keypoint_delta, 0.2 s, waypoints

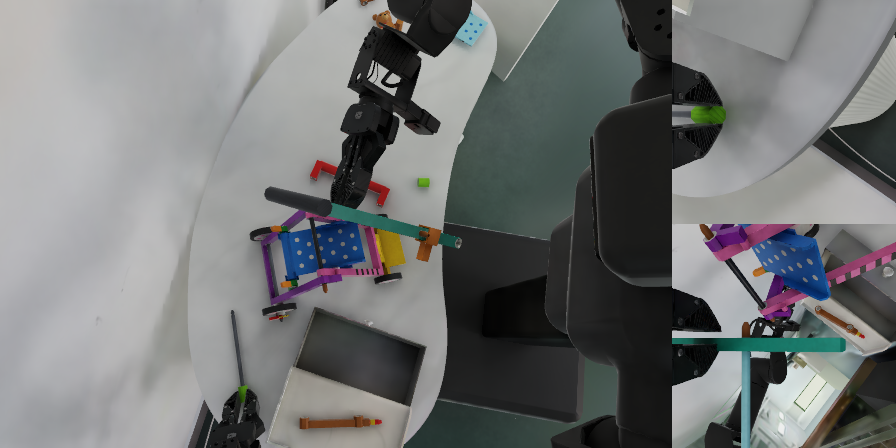R 15 656 191, -32 21 -92, 55 -75 -36, 12. L -185 943 -128, -10 88 46, -98 0 -21, 18. Camera 963, 0 97 24, 100 0 0

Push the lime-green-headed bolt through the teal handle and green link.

R494467494488510511474531515 L503462500520500503485499496
